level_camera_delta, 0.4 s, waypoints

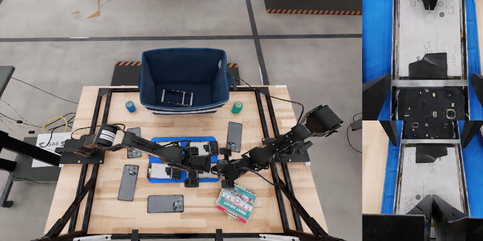R 153 902 158, -63 78 2, 3 -1 100, 0. L 69 906 159, 43 90 -2, -3 -1 -100, 78. Camera 928, -1 91 42, 100 1 0

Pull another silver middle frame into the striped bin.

R498510498500500500500 L502506500500500500485
